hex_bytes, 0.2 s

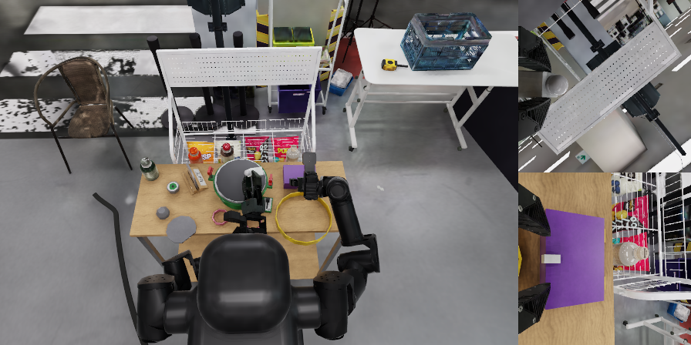R 197 1169 721, 0 79 61, 100 -1 0, 58. L -25 1060 687, -7 -20 98, 64 -76 -11, 29. Camera 1361, 1 84 55, 100 -1 0

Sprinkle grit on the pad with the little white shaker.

8008008008008008006608047D87FB863800D8CCD4
